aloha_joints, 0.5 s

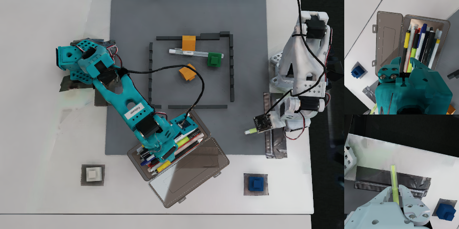R joints -87 -36 52 69 19, -141 -230 50, -9 1 -100, -96 -27 8, 10. L joints 55 32 -41 82 8, -225 28 87, -23 -16 -96, 65 71 -28, 16. Camera -255 -14 863, 15 5 -99, 6 -100 -4
[0.959, 0.556, -0.707, 1.425, 0.134, 0.14, -1.513, -0.622, 0.908, 1.202, 0.324, 0.08]

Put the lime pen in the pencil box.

[0.884, 0.407, -0.530, 1.403, 0.011, 0.13, -1.391, -0.643, 0.750, 1.372, 0.482, 0.00]
